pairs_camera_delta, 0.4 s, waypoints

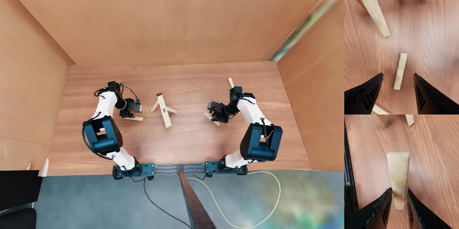R 247 21 847, -44 35 83, 28 -82 49, 24. L -239 -12 878, 30 33 90, 1 94 -34, 56. Camera 917, -2 -33 -94

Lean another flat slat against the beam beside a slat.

R: position x=-74 y=-12 z=-7 rotation rx=+5.4 ry=-14.0 rz=-6.8 grip=-24 | L: position x=-22 y=+5 z=-4 rotation rx=+2.1 ry=-10.7 rz=+11.2 grip=+1
